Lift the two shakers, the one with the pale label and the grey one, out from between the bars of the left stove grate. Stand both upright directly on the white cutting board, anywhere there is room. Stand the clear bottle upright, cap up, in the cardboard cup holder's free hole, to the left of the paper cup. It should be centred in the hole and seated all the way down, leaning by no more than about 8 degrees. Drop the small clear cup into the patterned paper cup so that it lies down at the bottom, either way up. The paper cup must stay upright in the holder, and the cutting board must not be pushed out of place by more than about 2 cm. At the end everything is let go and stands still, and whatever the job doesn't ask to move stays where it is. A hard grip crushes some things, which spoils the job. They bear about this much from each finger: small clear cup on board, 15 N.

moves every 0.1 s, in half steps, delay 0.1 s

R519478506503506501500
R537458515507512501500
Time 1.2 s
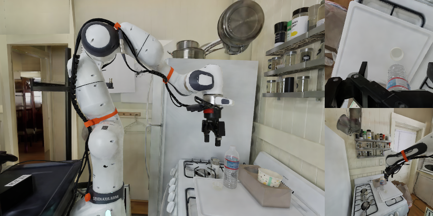C506 R556558418503599488478512597087e443463394

R574440527512522501500
R602434538515530504500
R616450542516530505500
R618472543515528508500
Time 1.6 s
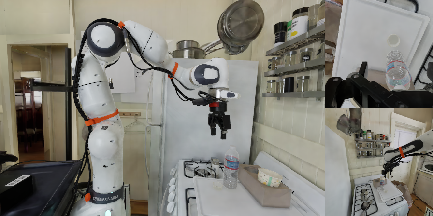C506 R567549423504600494488506599087e450463395

R601492536512524510500
R582500530509520509500
R553500520506514508500
R529496512505510506500
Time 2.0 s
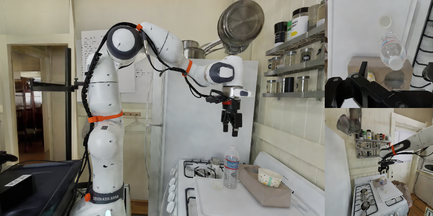C506 R579549427502600498497502600087e462463398

R512492505503506505500
R504490503502506504500
R498490501502504504500
R498492501502504504500
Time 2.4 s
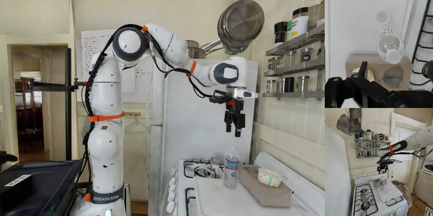C506 R582549428501600499499501600087e466464398

R498496501
hold
hold
hold
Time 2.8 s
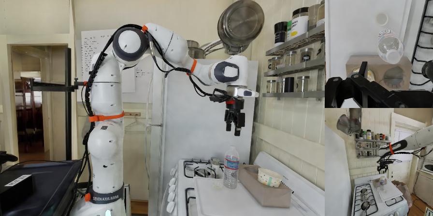C506 R582548428500600500500500600087e466464398

hold
hold
hold
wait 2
R503524501500500500473
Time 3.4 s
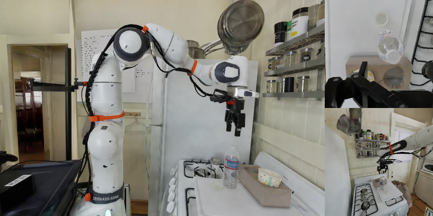C506 R582548428500600500500500600087e467464399

R508550503500500500473
R511572504500500500477
R513584503501500497487
R512582501
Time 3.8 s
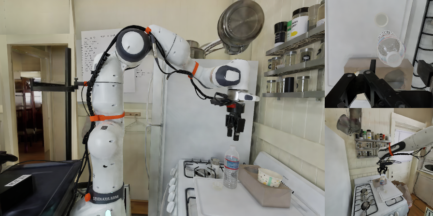C506 R582553428498600500500500600062e469465399

R507572501
R504548500
R502526499
R500510500500500496460
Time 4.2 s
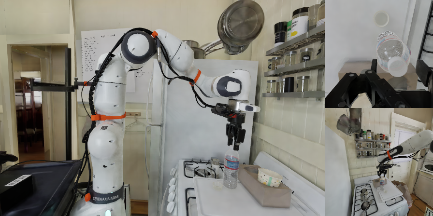C506 R584563428497600500500500600060e473466400

R500504500499500494460
R500504500499500494460
R499504498500500496460
R496502496500500496463
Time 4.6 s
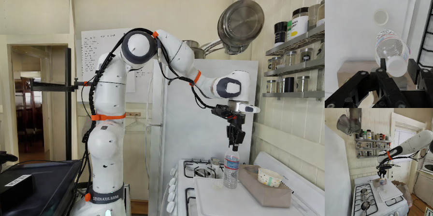C506 R584564429499600500500500600029e473466400

R493500495499500498471
R494500496499500498472
R495500498500498500472
hold
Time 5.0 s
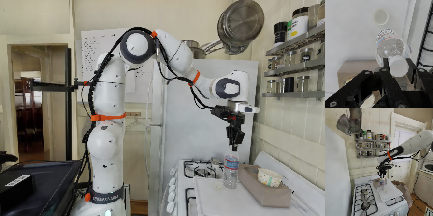C506 R584564428500600501501499600029e472465399

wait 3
R499474498
R499448498
R499396498
R502348499
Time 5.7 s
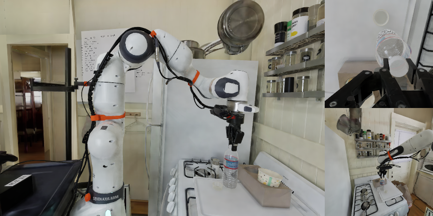C506 R583563428500600500500500600029e471465399

R522318504
R543310510
R591360521
R634412531
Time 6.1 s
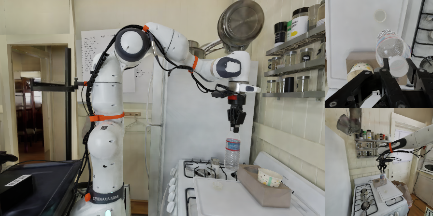C506 R585539429501600500500500600029e469465399

R659478536
R670524539498500505490
R641552532496500506490
R607556525496500506490
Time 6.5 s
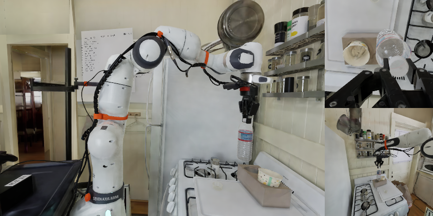C506 R602534433502600502500498600029e483470402

R566532516496500504490
R539504510
R522484507
R512476505
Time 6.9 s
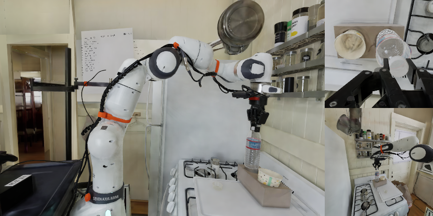C506 R611542435500600501500499600029e495476404

R509480504
R511488504
R513494503
R510498502
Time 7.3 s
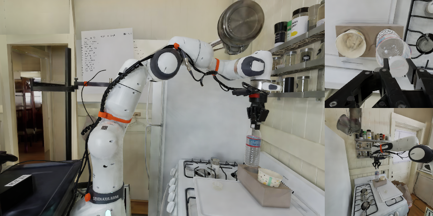C506 R612539436500600500499500600029e496477405

R506500499
hold
hold
R496498497
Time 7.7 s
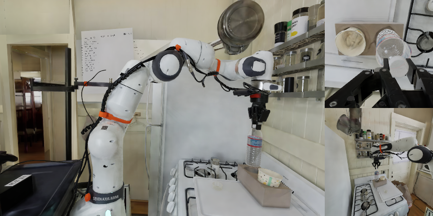C506 R613540436500600500500500600029e498478405

R496498500
R496498500
R496498500
R496498500
R497498499
R496498497
R497498499
R500508500
R505516502
R506528504
R506540504
R508552503
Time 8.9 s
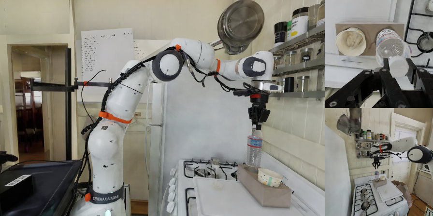C506 R613541436499600499500501600029e498478405

R511560504
R513572504
R513582503
R511588504
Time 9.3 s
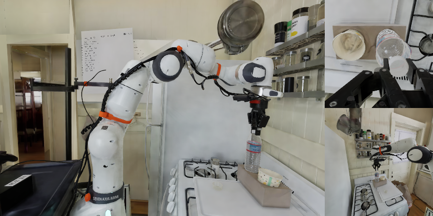C506 R613549436499600499500501600029e498479405

R507594501
R504582500
R503568501
R503542501
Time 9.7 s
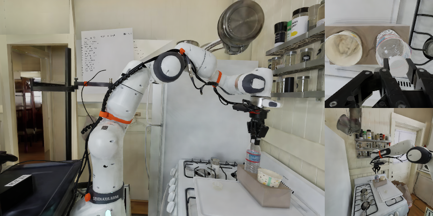C506 R613559436498600499500501600029e499479405

R505524502
R505512502
R507508501
R507508501
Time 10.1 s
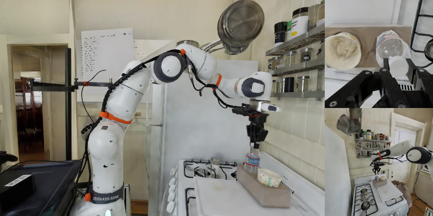C506 R613562436498600499500501600029e499479405

R505508502
R503508501
R500504500
hold
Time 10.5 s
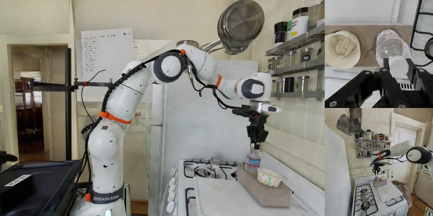C506 R614564436500600500500500600029e499479405

hold
hold
hold
hold
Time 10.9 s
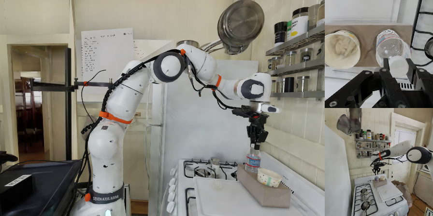C506 R614564436500600500500500600029e499479405

hold
hold
hold
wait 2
R500500500500500500527
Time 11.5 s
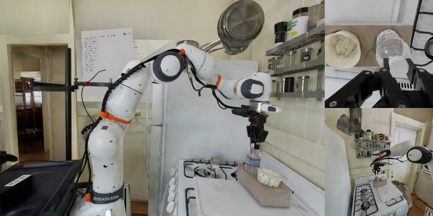C506 R613563436500600500500500600029e498479405

R500500500500500500527
R500500500500500500527
R500502500501500502518
R500508500501500502509
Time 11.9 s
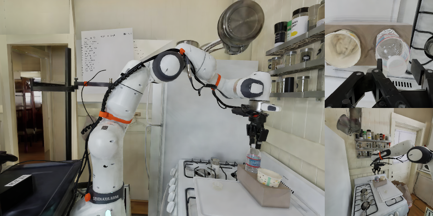C506 R613562436501600500500500600051e498479405

R500510500
R500510500
R503508501
R503506501
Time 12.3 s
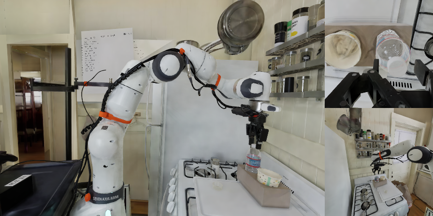C506 R613563436500600500500500600056e498479405

R504504503
R504504503
R504502503
R494470501500500500532
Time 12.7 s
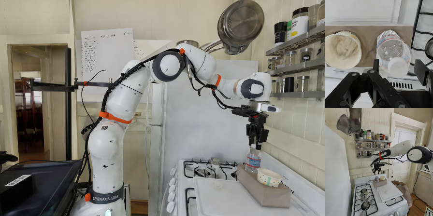C506 R613563436500600500500500600056e498478405

R483436497500500500532
R434446484500500500529
R384464471501500502519
R348512460501500502510
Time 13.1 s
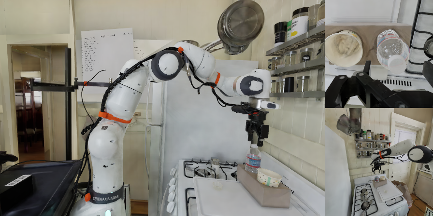C506 R610559434500600499500501600087e493476404

R331552458
R331584458
R332600460
R341608461
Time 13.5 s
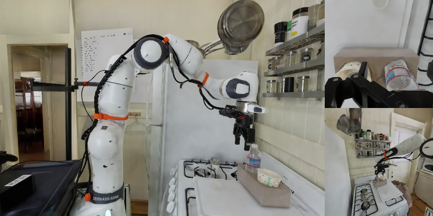C506 R589569429498600498501502600087e480468401

R349608462
R377608470504498496500
R405606476504498496500
R439588486504496496500
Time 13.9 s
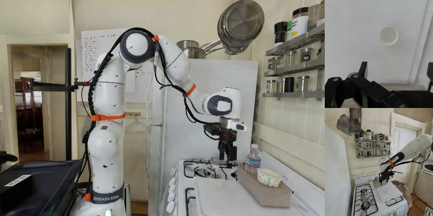C506 R573585425498600498501502600087e471465399

R464570491504498496500
R483538497
R496516500
hold
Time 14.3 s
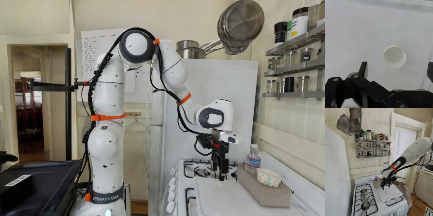C506 R567596423499600499501501600087e471465399

R504496503
R503496501
hold
hold
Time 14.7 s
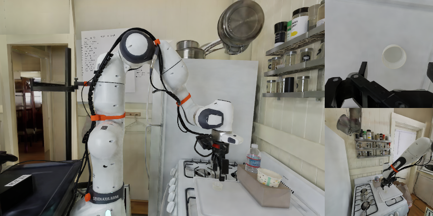C506 R567597423500600500500500600087e471465399

hold
R496498502
R496496502
R498496501
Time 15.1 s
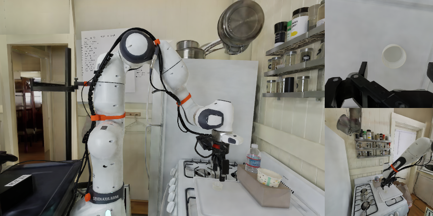C506 R567597423500600500500500600087e471465399

R497496499
R497496499
hold
hold
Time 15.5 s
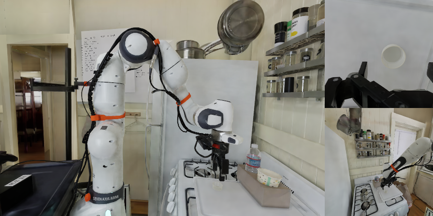C506 R567596423500600500500500600087e471465399

hold
R504528500
R509554500
R510572502
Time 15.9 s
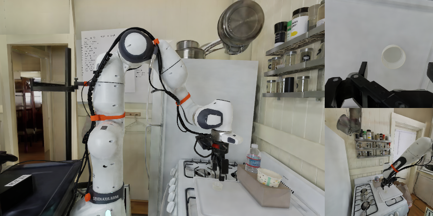C506 R567597423501600500500500600087e471465399

R512582501
R513564500499500503460
R513544500499500503460
R513524500498498501460
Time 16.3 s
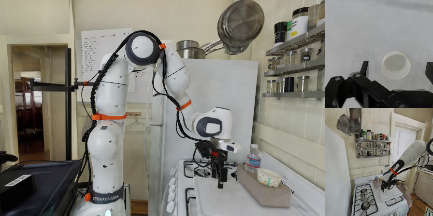C506 R566606423500600501500499600074e476467400

R516512501498498501470
R514508502498498501480
R514508502498500501490
R514508502
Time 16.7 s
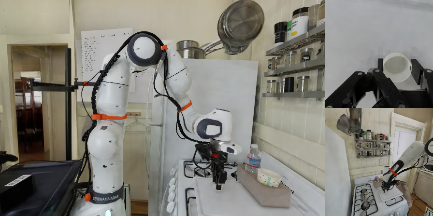C506 R567607423500600501500499600044e478467401

R512510501
R506508499
R501508497
R498508496
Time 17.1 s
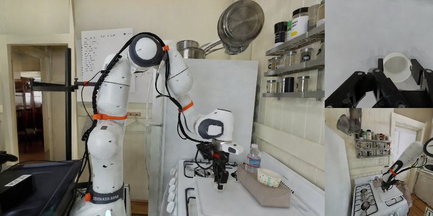C506 R569607424501600501499499600044e479468401

R496508497
R494508496
R494508496
R494508496
R494476496
R494446496
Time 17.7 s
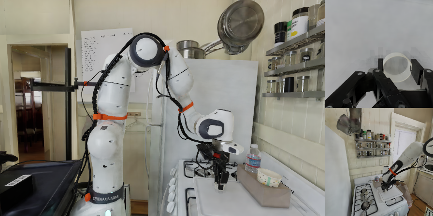C506 R569607424501600500499500600044e479468401

R505406493
R517370489
R536338482
R548322476
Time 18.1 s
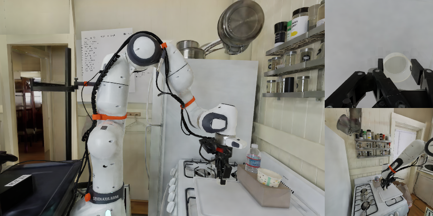C506 R572598423499600500500500600044e477467400

R565324469
R577332466
R599368461
R620398457
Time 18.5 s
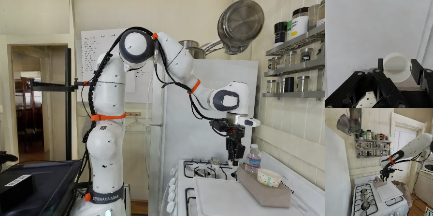C506 R583574419500600499501501600044e473466398

R636444458
R647478459
R628510469502496504500
R607524477502496504500
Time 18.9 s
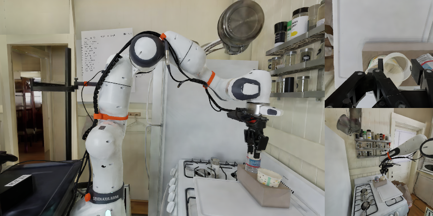C506 R603566410501600499502501600044e485471398

R573534490502494504500
R547532499
R525530505
R513526507
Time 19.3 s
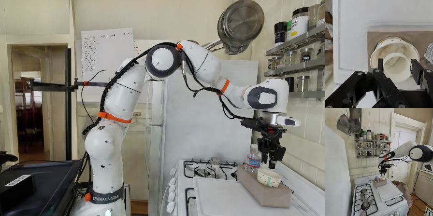C506 R612574408499600499501501600044e496477398

R506510508
R506494508
R506482508502498495500
R505476509504498494500
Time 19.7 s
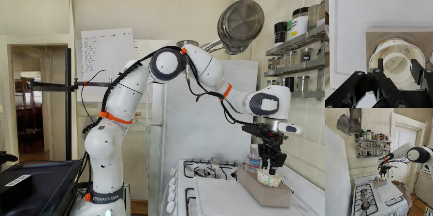C506 R613579408497600499500501600044e499479398

R505476509504498494500
R504478507502498495500
R499480507
R496482506
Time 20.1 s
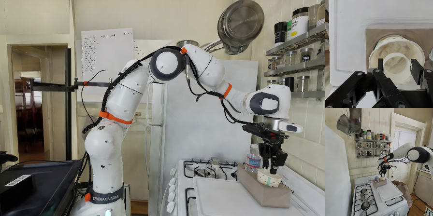C506 R614578408499600499500501600044e499479398

R495486507
R492494506
R491500505
R490504503
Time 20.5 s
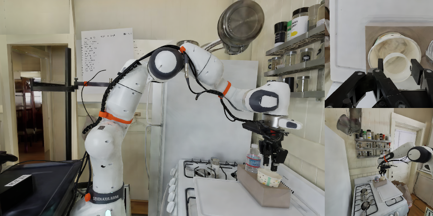C506 R614576408500600499499501600044e498478398

R492506502
R494504501
hold
hold
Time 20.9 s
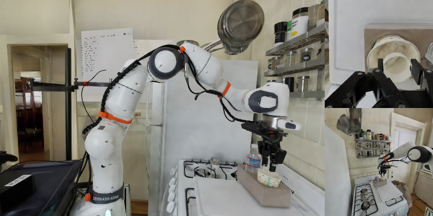C506 R613576409500600499499501600044e498478399

hold
hold
hold
hold
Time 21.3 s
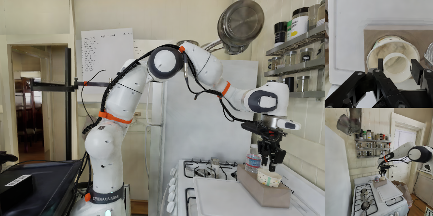C506 R613576409500600500500500600044e498478399

hold
R502500499500500500511
R502500499500500500511
R502500499500500500508
hold
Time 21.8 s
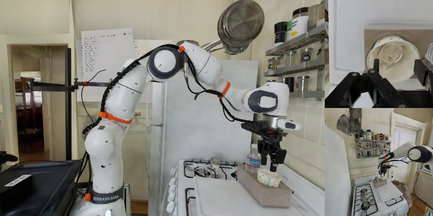C506 R613576409500600500500500600055e498478398

hold
hold
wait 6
R503464501
R503428501
